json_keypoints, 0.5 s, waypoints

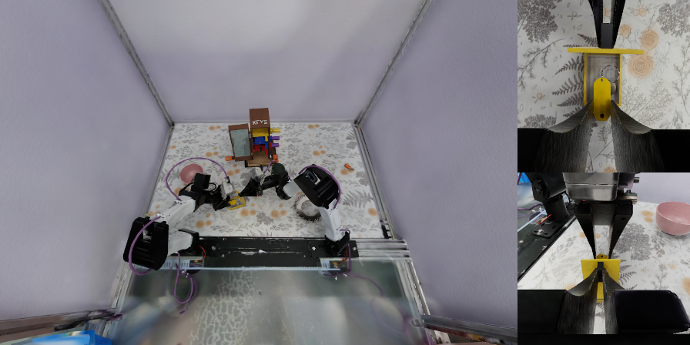R 227 98 89, -32 95 0, 95 32 -1, 8. L 205 165 37, 23 -72 -66, -94 -34 3, 22. Camera -173 -1 957, 51 2 -86, 1 -100 -2
{"right": {"points": [265.6, -16.0, 89.0, 213.6, 93.1, 89.0, 240.1, 102.1, 88.9]}, "left": {"points": [176.5, 251.3, 116.1, 184.8, 158.2, 38.0, 224.3, 172.3, 36.6]}}

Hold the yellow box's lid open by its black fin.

{"right": {"points": [265.4, -15.9, 91.5, 219.1, 95.2, 91.3, 238.1, 101.4, 91.2]}, "left": {"points": [182.5, 230.4, 99.0, 202.3, 142.1, 19.7, 221.0, 149.2, 19.0]}}
